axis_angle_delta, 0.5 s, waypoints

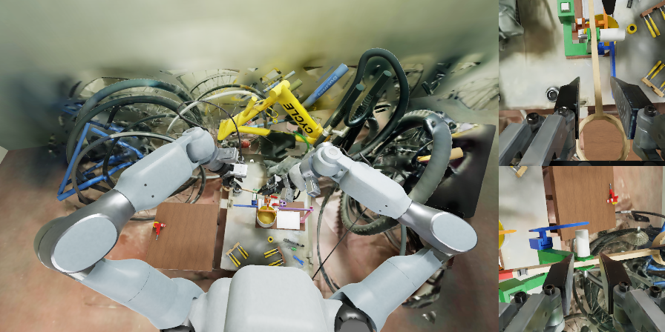R 401 11 328, -13 71 -69, 4 70 71, 24. L 421 94 357, -1 -38 -93, -100 6 -1, 27. Camera 79 34 1187, 46 3 -89, 5 -100 -1

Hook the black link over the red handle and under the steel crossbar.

right position: 0.0 -0.1 -0.1; rotation: -0.79 0.33 -0.52 0.2; gripper: 2.5
left position: -7.3 -4.3 -3.2; rotation: 0.19 -0.43 -0.88 10.8; gripper: 2.7
